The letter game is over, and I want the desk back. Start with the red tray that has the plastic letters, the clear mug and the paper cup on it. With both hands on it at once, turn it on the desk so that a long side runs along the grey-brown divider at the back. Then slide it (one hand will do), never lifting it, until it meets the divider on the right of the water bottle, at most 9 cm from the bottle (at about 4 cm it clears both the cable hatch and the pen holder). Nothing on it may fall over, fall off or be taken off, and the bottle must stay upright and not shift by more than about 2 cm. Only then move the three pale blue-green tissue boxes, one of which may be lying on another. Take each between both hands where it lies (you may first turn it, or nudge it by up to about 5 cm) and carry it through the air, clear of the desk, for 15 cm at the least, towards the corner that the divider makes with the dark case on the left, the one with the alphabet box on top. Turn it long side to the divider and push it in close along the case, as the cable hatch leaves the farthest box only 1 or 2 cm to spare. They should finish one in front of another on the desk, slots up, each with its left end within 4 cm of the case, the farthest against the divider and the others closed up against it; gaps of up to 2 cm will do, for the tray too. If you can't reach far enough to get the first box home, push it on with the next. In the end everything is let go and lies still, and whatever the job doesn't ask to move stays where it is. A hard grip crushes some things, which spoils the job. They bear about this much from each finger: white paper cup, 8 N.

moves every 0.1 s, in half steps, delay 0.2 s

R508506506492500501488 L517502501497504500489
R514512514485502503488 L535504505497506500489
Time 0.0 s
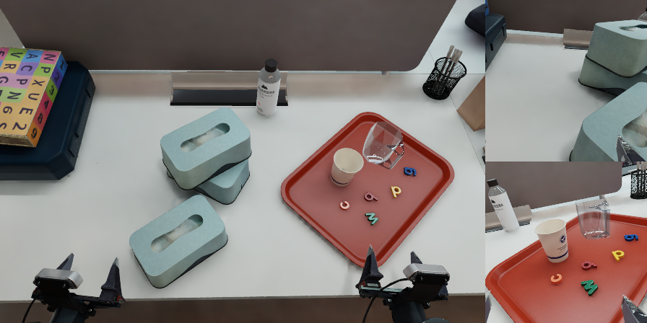C557 R578678311502512599598519495085 L431681311515511598599491486086

R529516531467502509481 L572506509493512502483
R542518547456502513487 L601502515493516502488
R548522555448504520481 L619496519494518501483
R550528556446504523487 L623484522497518497488
R550536553445506527482 L629480522497518497482
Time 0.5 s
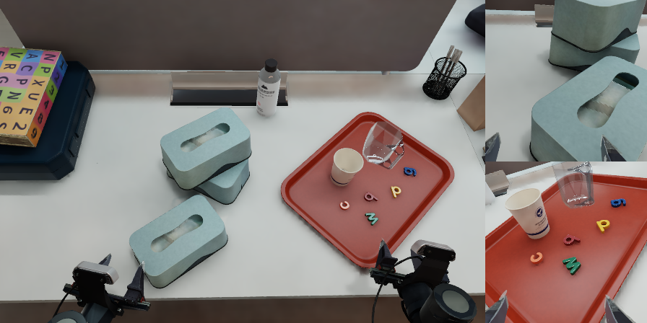C557 R587684318505543590595525483058 L451687311528523593596494472061

R549542547442508530487 L633484523494520498488
R548542546443510536489 L635490521493520499483
R547542543445512540495 L634496518492522501488
R544542541446516544500 L635500517490524502483
R541540538448518545500 L637502515489526504488
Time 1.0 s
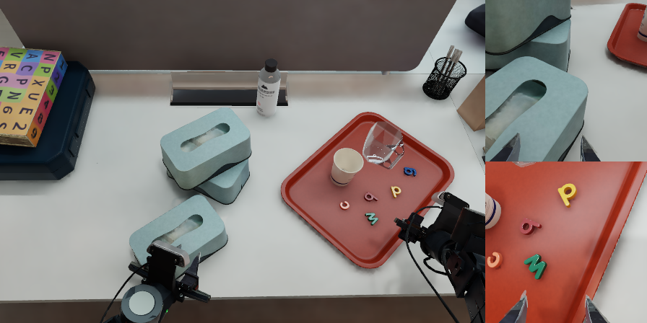C557 R600693332495580560585535461036 L483687316543532584590495456033

R535536533454518545500 L639508512489526507483
R531532528456518544500 L638514511488528508488
R516520515468514533500 L636516510488528511490
R503510503480508522500 L636518510490528512495
R494500498492504514500 L635522508490530515493
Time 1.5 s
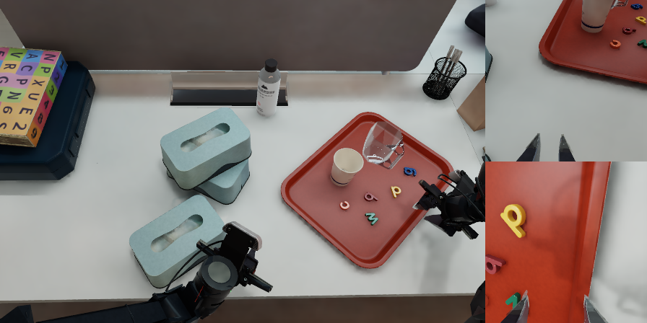C557 R611702342476592532566540436036 L516689321557542570579494439007

R493498497497500507500 L632524509490530515500
R493496497 L633526507493530515500
R493496497 L631530506493530515500
R493498497 L626534504493530518500
R493498497 L620536504493530518500
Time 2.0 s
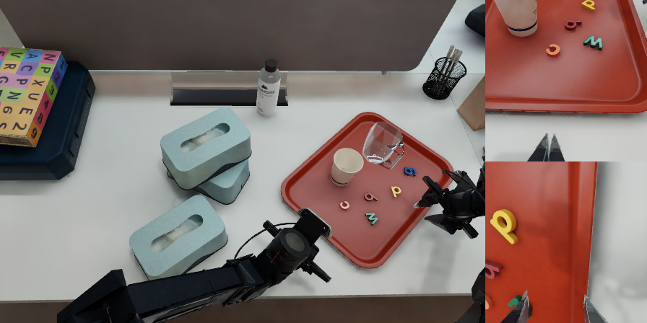C557 R611702342472592529563540433036 L550696324566553553564498423000

R494498498 L604534502496528515500
L588534499496524515500
L561524498497518510500
L538514495497512507500
L518502494497508503500
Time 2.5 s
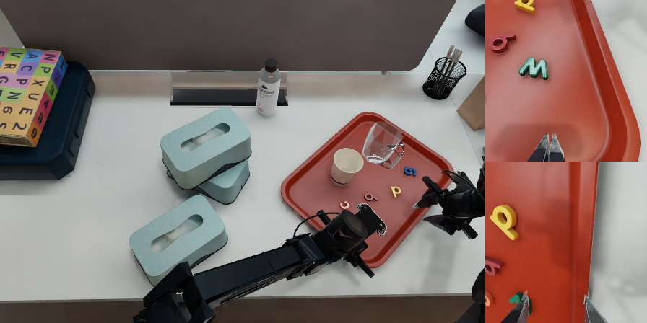C557 R610702342471591528562540433036 L574705327568563538549501413000

L507496495
L504494495
L505492497
L504492495
L503492497
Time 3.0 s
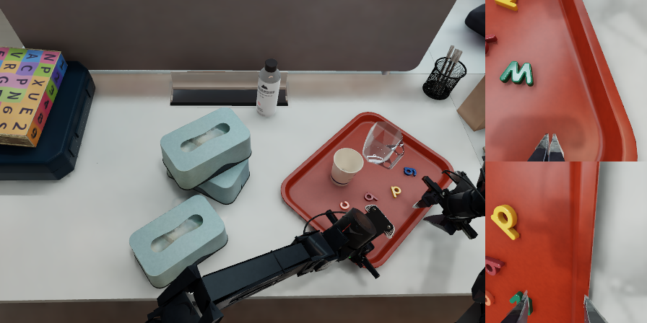C557 R610702342471591528562541433036 L575706327568564536547500412000

L503494497
L501494498
L501494498
L501494498
L501496498
L502496501
L502496501
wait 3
R501508498 L501504498
R501514498 L501510498
R501534498 L504524495
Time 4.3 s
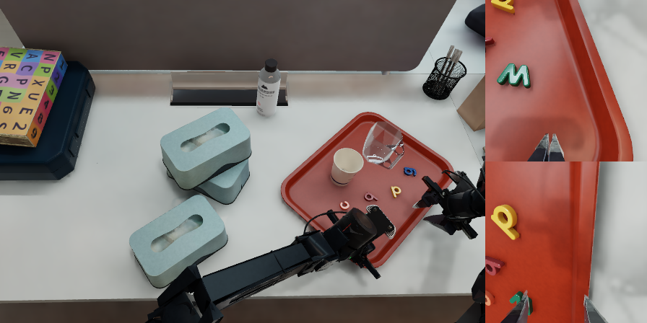C557 R610702342471591528562541433036 L576705326568564536546500411000

R503550500 L505538491
R503550500500502500500 L505546491
R504542501 L502548494
R504526501503502500464 L500542500
R504518501501502498464 L499536502
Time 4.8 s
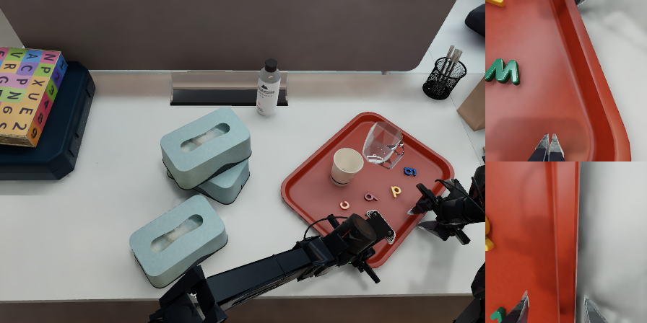C557 R610712341471591528562541433029 L577711324569563535545500411000

R503512500500502500480 L497530503
R504508498498502499491 L499528502
R503508497498502499491 L494530501
R503508497498502499491 L493532499
R499508494497508497491 L485532503498498506500
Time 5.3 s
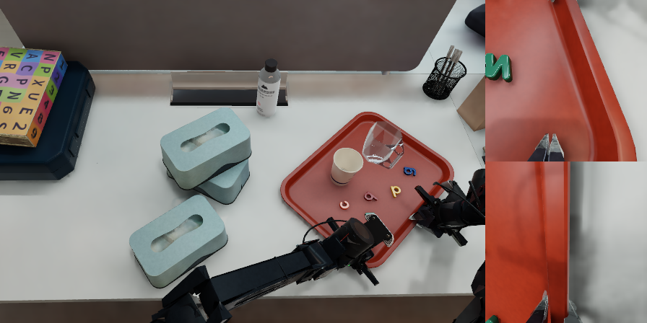C557 R610712341470591530562542434010 L578712325570561536545500411000

R496508492497514497492 L478532508498496506500
R492508488496526499492 L465534515497494507500
R486506486494532498492 L457532522495492509500
R486506486491538498492 L454532525495492509500
R487506484491540498492 L454530525497492507500
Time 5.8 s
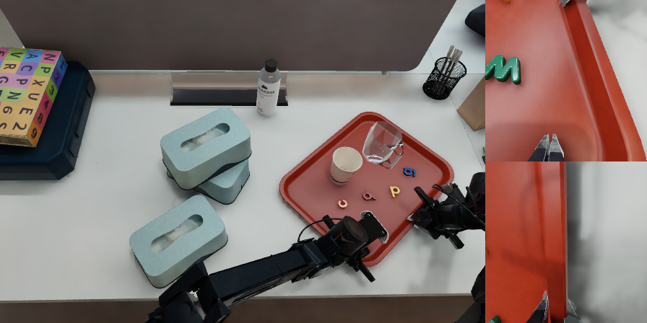C557 R606712341472589535554545429010 L573713329570560539548500413000

R489506486491542498492 L459528526497492507500
R489506486491542498492 L460528527497492507500
R490506487491542498491 L459528531497492507500
R489506488491544498491 L460528534497490507500
R489506491491544498491 L461528535497490507500
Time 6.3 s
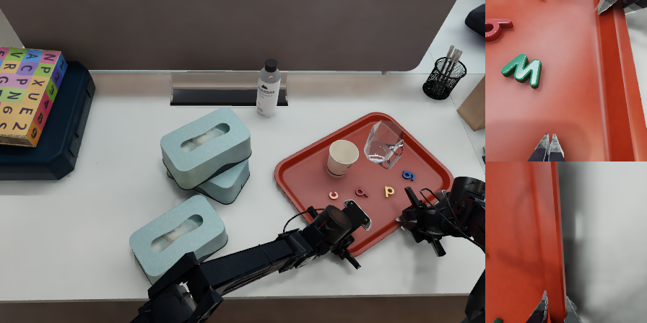C557 R600712340479590539539544419010 L567713336568560542553500415000

R489506491493544497491 L460528537497490507500
R488506493493544497491 L461528538497490507500
R489506494491544498491 L465528541495490509500
R491506495491542498491 L467522540495490509500
R495506493494540498491 L471514539495490506500
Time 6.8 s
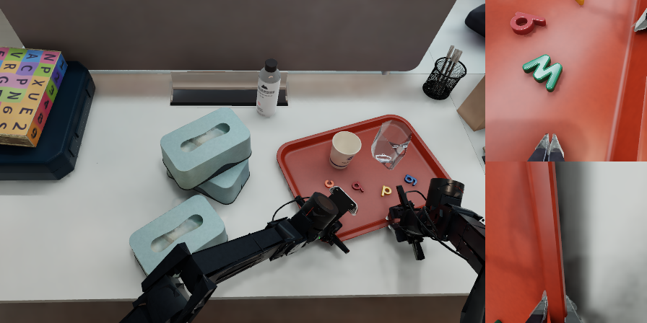C557 R593712340490590542518543412011 L561713345565561546558500419000

R501506496494534498491 L475488531496492505500
R507506501493526497491 L480462525497494503500
R512506520493518497491 L461448507496490502500
R513508538493514497491 L439440489494488501500
R512508556494510498491 L406452476492482501500
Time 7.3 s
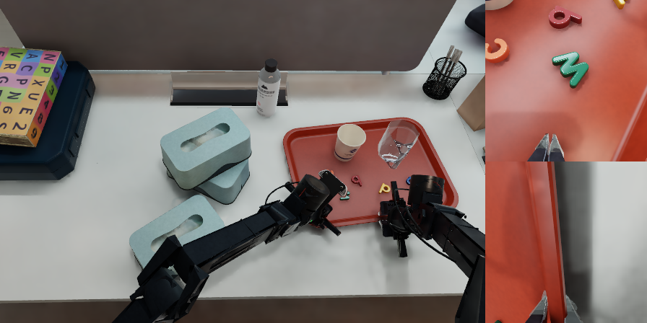C557 R590712345497591542504542409011 L553706351560564548563500422000

R507506565496508499491 L382472464487476500500
R505506571494506501491 L371480460487474497500
R502508571494506501491 L370476464488472496500
R500508570494504501491 L371472463489472494500
R500508567494504501491 L369474461489472494500
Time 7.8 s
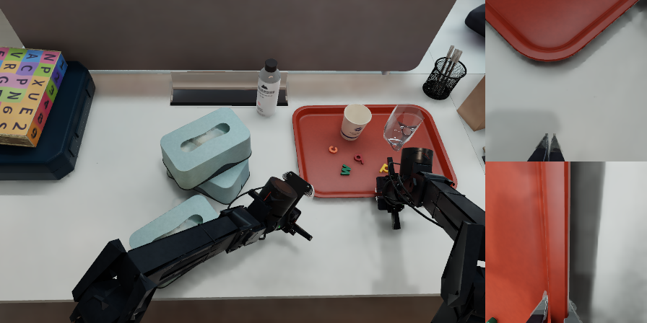C557 R591712365499591542501542409010 L524697341552569551575492434000

R499508568493502499491 L369478458488474496500
R500510567493502499492 L370482457488474496500
R501510562494502498491 L369486456485474496500
R502510555494502498491 L368490453484474495500
R502512542491502498492 L367496452484474495500
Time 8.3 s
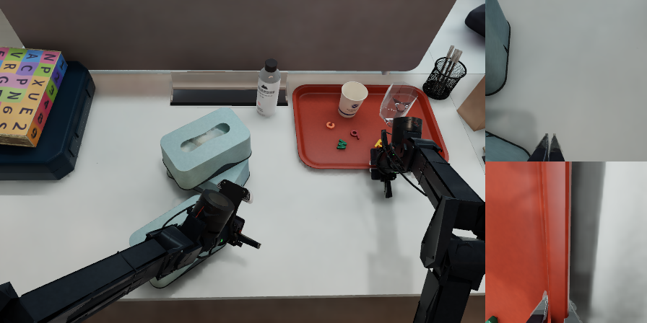C557 R591712383499591542500542409010 L496690331545570555585485450000

R501512534491502498492 L368500447484476495500
R501512521491500498492 L368506447484476495500
R502512517491500498491 L369510448482476493500
R502512507491502498515 L377516449483478492500
R499510504496502499515 L385520448485480493500
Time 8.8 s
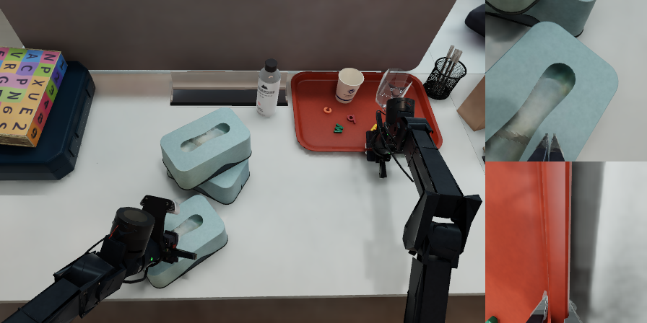C557 R591712394499591541500541409010 L463686320538572558592475471000

R499508502498502499526 L411524457487486494500
R499508492496500499518 L434524464488490496500
R499496482494500498509 L462518477491496498500
R500488472491500498500 L483514486493500499500
R501470470493500499500 L496512492494502501500
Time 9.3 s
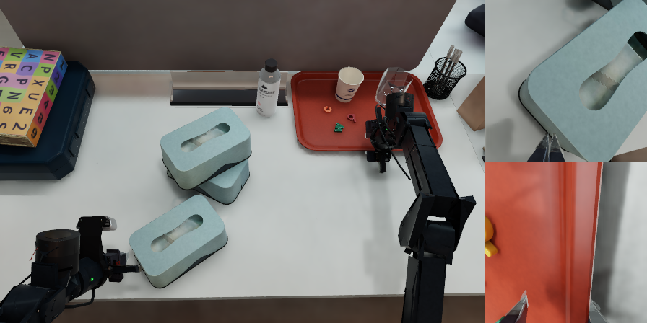C557 R591711396499591542500542409039 L442687312533574559594469486000

R502452478 L499512494
R503450490 L499512494
R504460495 L499510494
R503476497 L501510496
R503484500 L501510496
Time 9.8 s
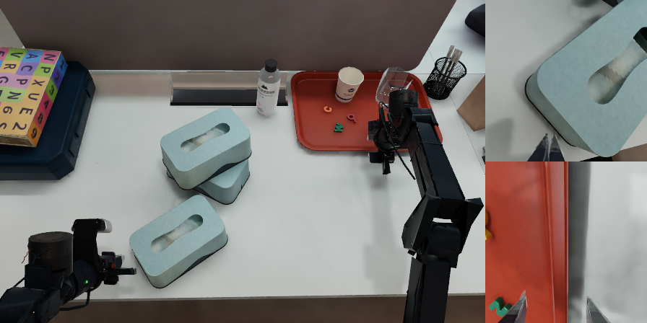C557 R591706391499593538500538407039 L442688311534574558594469485000

R504484501 L500508497
R503484503 L500506497
R503486503
R503486503
R503488503
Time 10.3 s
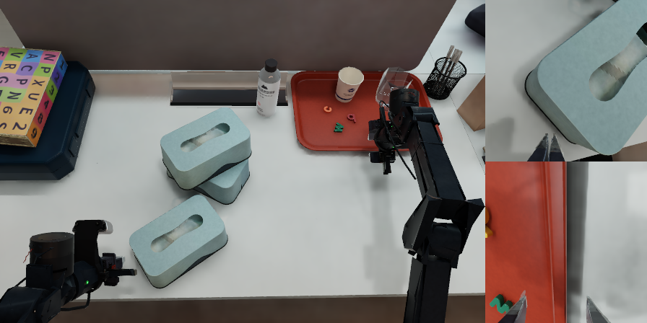C557 R591705391499593538500538407039 L442689311534575557594469486000

R502492501
hold
hold
hold
hold
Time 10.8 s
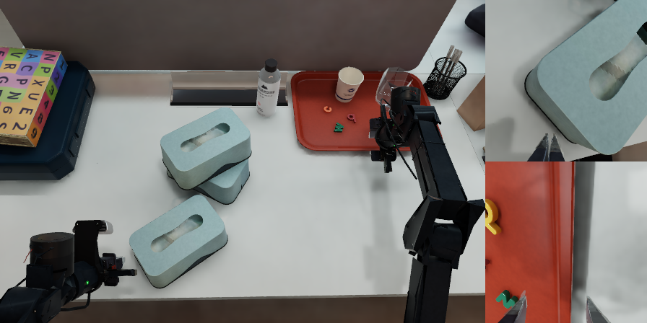C557 R591704391499592539500539408039 L442689311534575557594469486000

R494500495500492497500
R486498492501484496500
R467496486505464491494
R448492481507446488494
R434490480510432488493
R431490478511428486500
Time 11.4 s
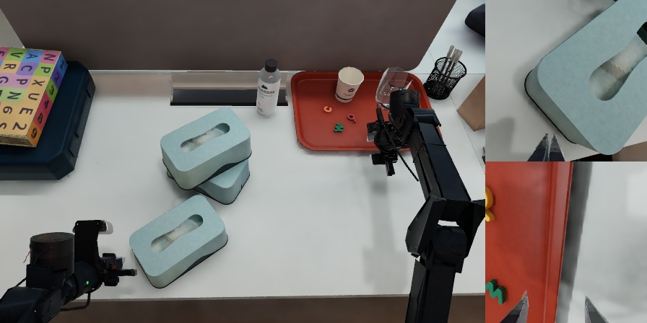C557 R587703387497592539520538410034 L442689311534575557594469486000

R435492476513428484494
R434490477515428484500
R434490477517428485495
R432490476517428485500
R433492474518428484495
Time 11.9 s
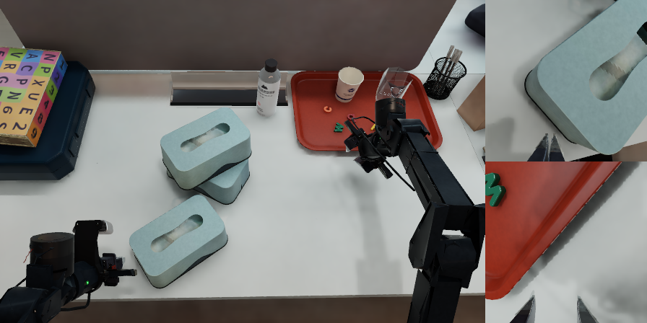C557 R572700380483589542572540444025 L442689311534575557594469486000

R432492473520428485500
R430492475521428486494
R430492475521430486500
R432492473523430488494
R431492470523430488500
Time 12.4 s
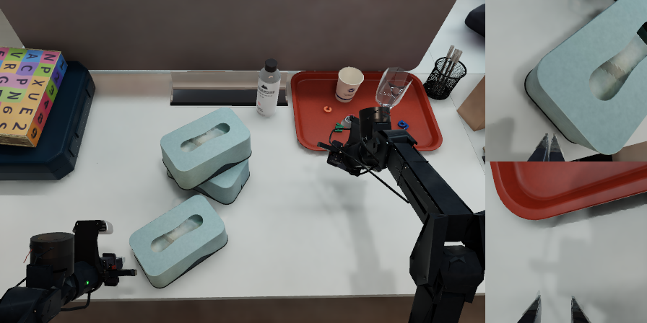C557 R557698374470586541594534497016 L442689311534575557594469486000

R430490472526430487495
R430490472527430489500
R429492471529430490500
R431492470529430490500
R430492469530432491500
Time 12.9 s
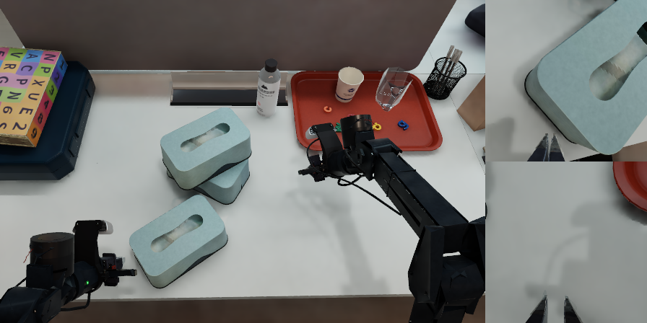C557 R543695369459583538586521547010 L442689311534575557594469486000

R430490469532432492500
R430490469533432494500
R430492469533432494500
R430492466535432495490
R430492466535434495490
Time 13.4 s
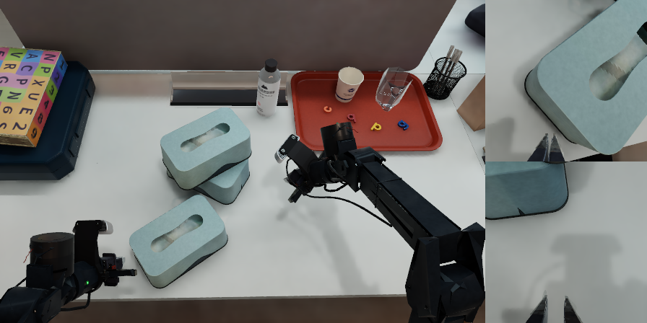C557 R526692362446578532545495589005 L442689311534575557594469486000

R430490466537434496500
R430490466538434497500
R429490463538436500500
R429490463538436500500
R429490463540436501500
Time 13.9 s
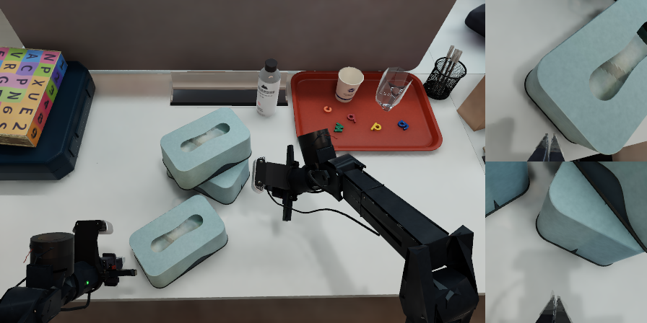C557 R510690354435572523496466594000 L442689311534575557594469486000

R431492465540436501500
R432492466540440504500
R434494467539442503500
R449498474527456504500
R464502481517468504500
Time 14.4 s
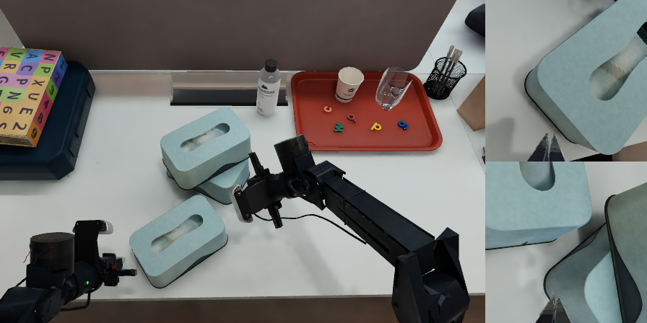C557 R495686346427567513457440568000 L442689311534575557594469486000

R480504489507482503500
R488504493502492504500
R492504494496496505500
R492506494496496505500
R493506492495496503500
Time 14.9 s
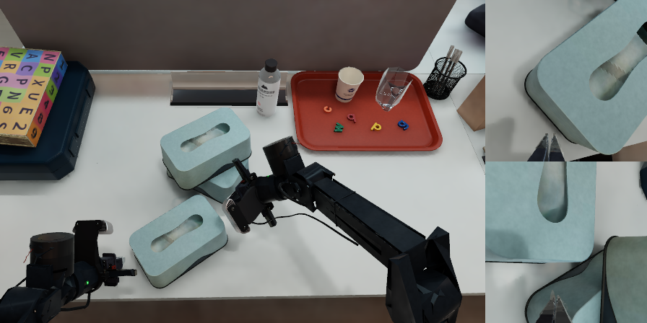C557 R492686345426566511452435559000 L442689311534575557594469486000

R494506495495496503500
R495506496
R497502497
hold
hold
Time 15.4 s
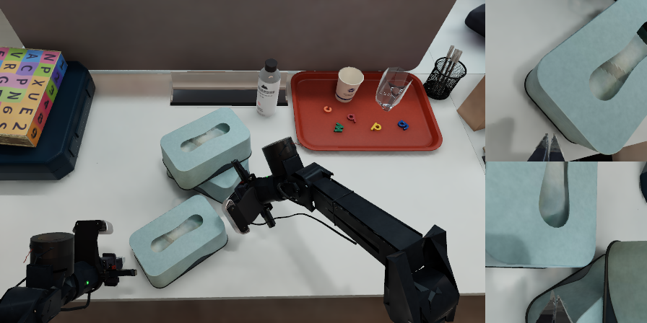C557 R491686344424565509452435559000 L442689311534575557594469486000

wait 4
R498510499 L502510501
R498520499 L502522501
R494544498 L505544507
R488560496 L507560511
R480552489502498501500 L513548516504498498500
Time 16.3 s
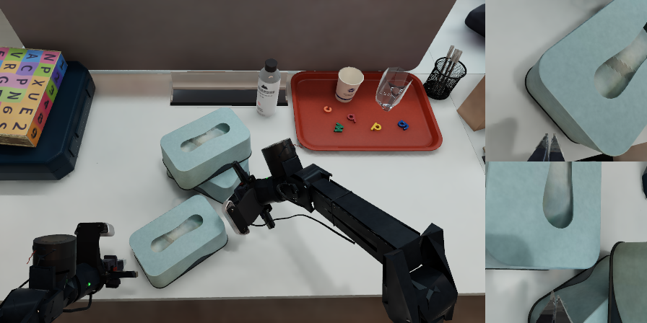C557 R491692344424565508451436560000 L443696310534576555594469486000

R476536486 L518526522507498498500
R467510474499494507500 L524496527511502493500
R462496464495488509500 L528478525513504490500
R458488450493482512500 L535466523514510486500
R448484437489476517500 L547458525518514481500
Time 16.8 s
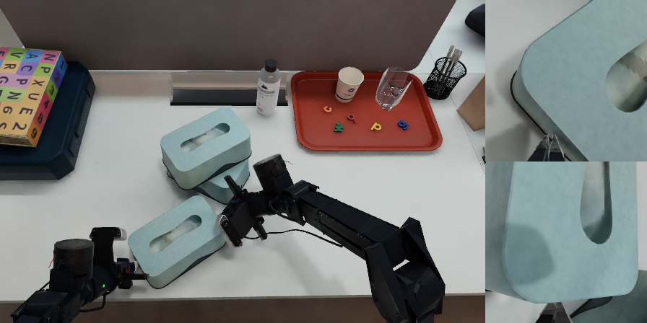C557 R487698341424564507451435559000 L445702313534575557594468485000

R448482434489476517500 L548454523518516481500
R447478432488474518500 L549452522518518481500
R446462433488474518500 L548432521519518479500
R446444433489474520500 L549412522518518478500
R437424431491476521500 L541396520519520477500
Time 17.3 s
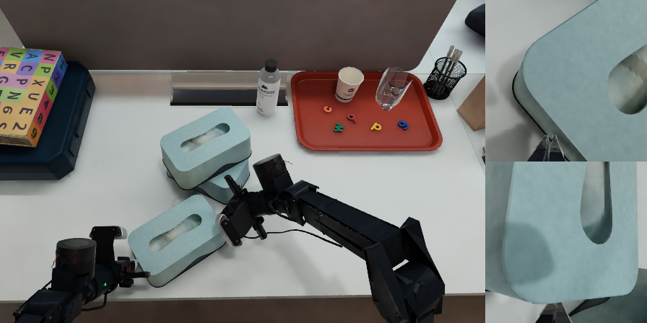C557 R487698342424564508451436559000 L445701313533576557594469487000

R427406428494476523500 L531392515519524477500
R400410417496484525500 L506418502514534476500
R382420410497490526500 L488442490510544475500
R365432412498496524500 L473460489507550475500
R362436419500502526500 L474464494508554471500
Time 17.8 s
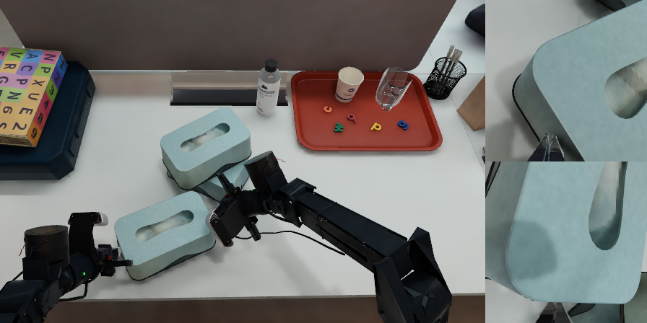C557 R478690335425566512454437563000 L432689315534575557594470484000

R361434437501508527500 L477466512511554468500
R361434452503510528500 L480468525512552466500
R365434473505512529500 L490466544513550464500
R369432484505514529500 L497464554512546463500
R376430500505514529500 L510462567510542462500
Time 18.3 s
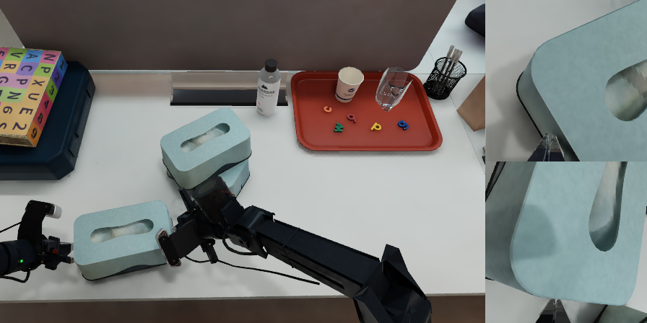C557 R458689331431566528468437571000 L409689322546577543587470461000

R383432508505512529500 L521462573506538461500
R394438517505510529500 L533466580504534460500
R400444519506510528500 L543470581501532460500
R408452521506506528500 L555478578500528462500
R413460522506504528500 L562486570497526462500
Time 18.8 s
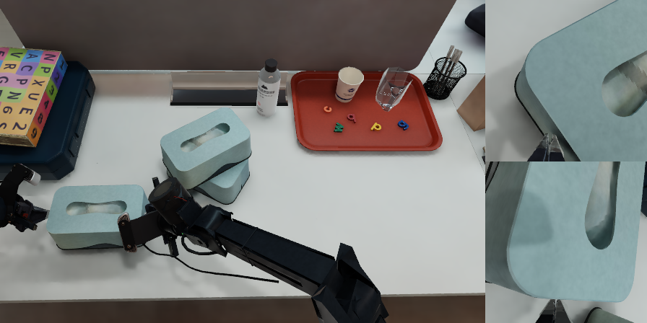C557 R447688341438565543483436575000 L396690341555577533576470443000

R423472507506498528500 L570502544496520461500
R431482493507492526500 L577514519495514462500
R437478485507488526500 L577512503495508465500
R437470485509488528500 L574508501498506468500
R449472487507490523500 L569504497497504469500
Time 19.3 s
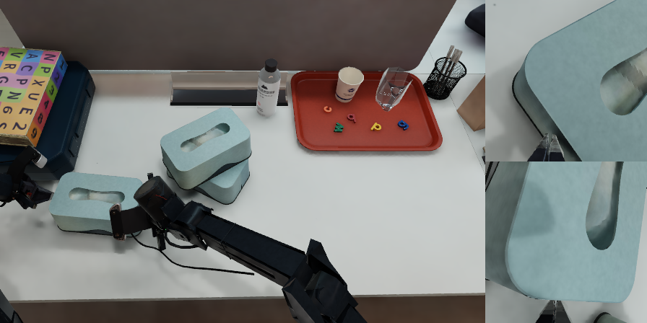C557 R443697348443567548490436576000 L393700352559576526569469435000

R457480486505490519500 L562504493494504472500
R475488490503492515500 L545500492493504477500
R491496495502496510500 L529498493494504482500
R507500501502500504500 L513496493496502489500
R521498509501504498500 L497494495498500496500
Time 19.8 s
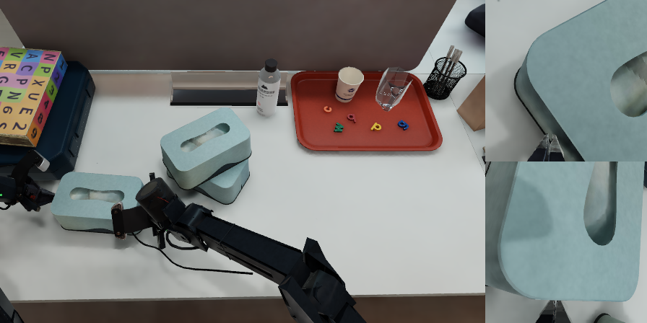C557 R444700349443565550492435576000 L393703352561575527568467435000

R521492515501506498500 L490494497
R523490519504508498500 L490496500502500501500
R516490513504506498500 L494498498
R508486512506504499500 L500498497
R502484507504502501500 L501498496
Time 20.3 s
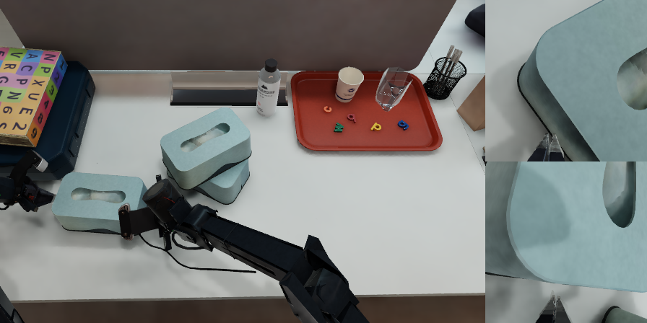C557 R447702350445568549491437577000 L392703352562574527568467434000

R502484507504502501500 L502498494
R502482507504504501500 L502498494
R502482507506504502500 L503496497
R502484507 L503496497
R499490504 L501496498
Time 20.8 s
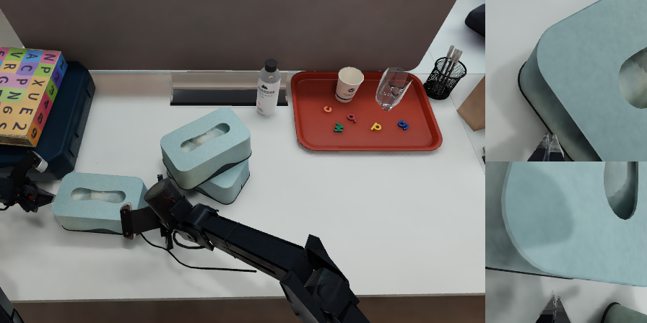C557 R448701350446567550492436577000 L392703352562574526568467434000

hold
hold
hold
hold
hold
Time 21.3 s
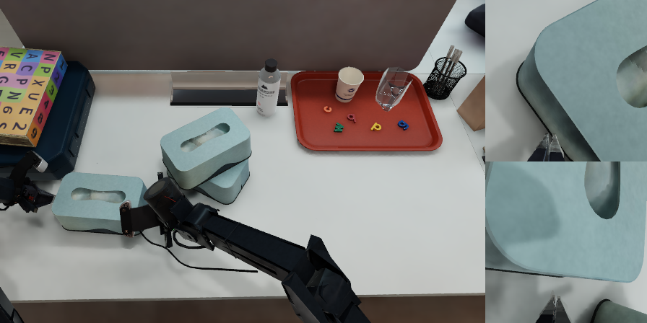C557 R448700351446566552493435576000 L392703352562574526568466434000

R504484498497500503500 L496486492501496506500
R508468496494500508500 L493474484502492510500
R519430495485502516500 L494450459508478519531
R531402497480504522500 L497436436511468527531
R543388501476506527500 L517446421520458529540
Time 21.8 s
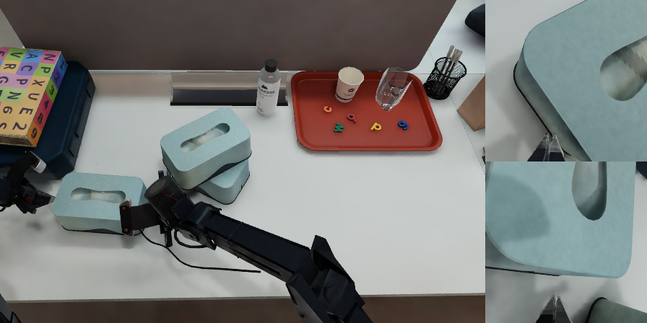C557 R449691349441564549497438578000 L393696345553579532575474439018

R552388506473506527500 L537466416527452527538
R564398516471506526500 L555500426533448516540
R570402521473504527500 L565518439541446510531
R577408532475502528500 L570536467546448501516
R581414540475502528500 L566538489549450496505
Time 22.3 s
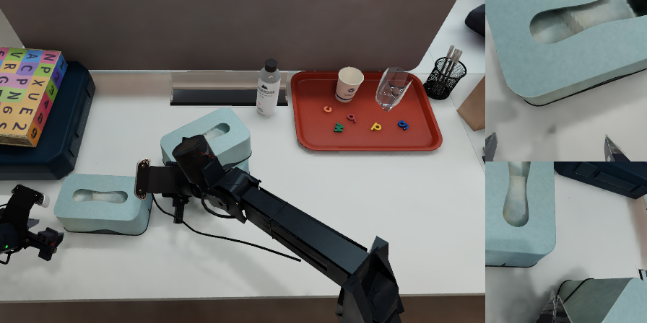C557 R464663355430558542515454588000 L407694323522574564595499468084

R588430548475500528500 L544528510541462494500
R591442553475500528500 L524512522532470492500
R592460561476498527500 L505498522522482495500
R591476569476498527500 L497494513513490497500
R586512575474496525500 L492494509506494499500
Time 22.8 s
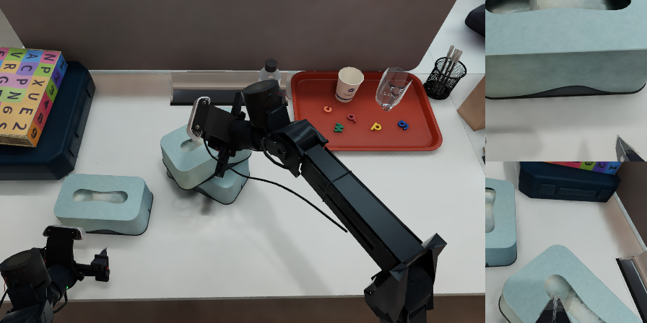C557 R487645371419545538528473592000 L418701323509557582599501489087

R582532579476494527500 L495498506
R566556577477494528500 L496498505
R553570571479494526500 L496498505
R529574557483494525500 L497498503
R515574545485494521500
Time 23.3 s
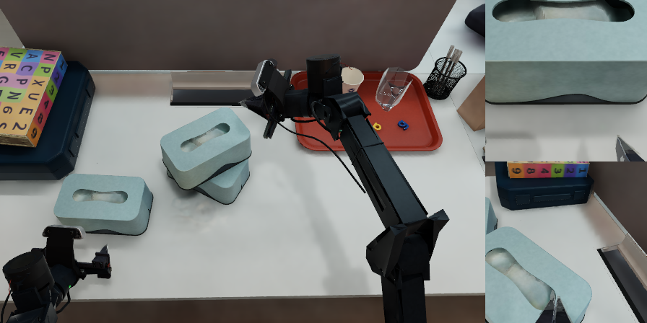C557 R505655390412535532532493595000 L417700324507556583600501491087

R503550528492494517500
R499534514494494511500
R497512503498496506500
hold
R501504498
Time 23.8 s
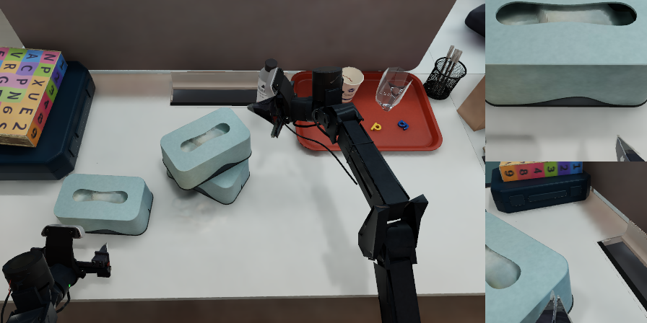C557 R507667397408528529531502595000 L417700324507555583600501491087

hold
R500504497
hold
R500504500
hold
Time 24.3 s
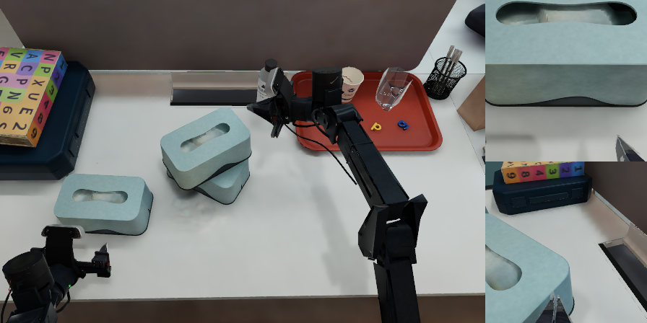C557 R507667397408527528530502595000 L417700324507555583600501491087

hold
hold
L504506511
L508512522
L512516543500496500500
L513514560503494500500
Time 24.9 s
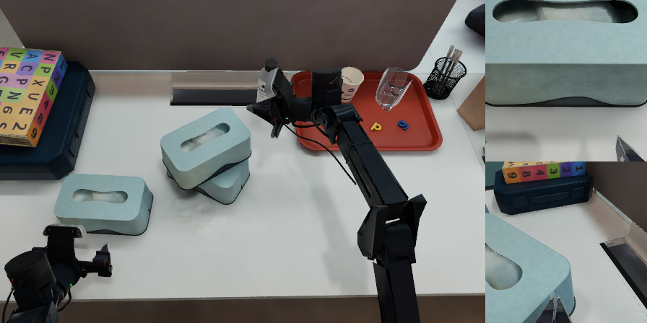C557 R506667397408527528530503595000 L418702325507557582600500491087

L510506570504492501500
L505498573506490502500
L502492581504488501500
L501490588503486500500
L498490591503490500500
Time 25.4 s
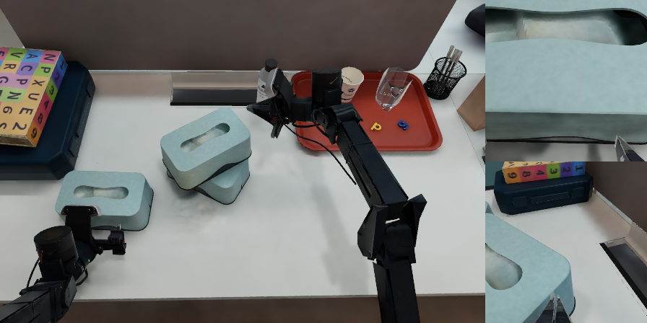C557 R506667397408527528530503595000 L420706341502557582600501497087

L498492588503496500500
L498494588
L499496587
L499496587
L501498585
